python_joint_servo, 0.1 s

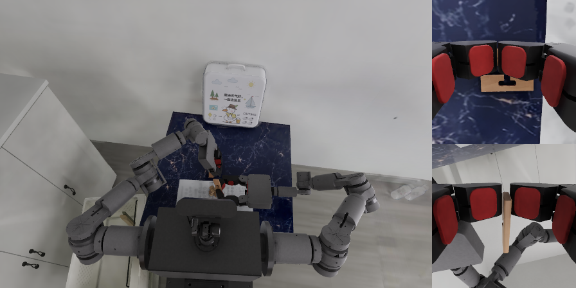R joints -30 50 141 78 -147 -58 -149, 322 -6 146, 2 100 -9, -97 5 25, 1. L joints -154 -115 149 -37 -53 79 37, 502 -34 25, 1 -31 -95, -100 6 -3, 1. Camera -156 -29 1333, 54 2 -84, 4 -100 1
right.servo_j([-0.516, 0.875, 2.459, 1.363, -2.569, -1.006, -2.607])
right.gripper.move(0.001)
left.servo_j([-2.694, -2.002, 2.601, -0.653, -0.929, 1.375, 0.650])
left.gripper.move(0.001)

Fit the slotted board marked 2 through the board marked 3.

right.gripper.move(0.000)
left.servo_j([-2.708, -1.990, 2.599, -0.688, -0.939, 1.396, 0.632])
left.gripper.move(0.000)
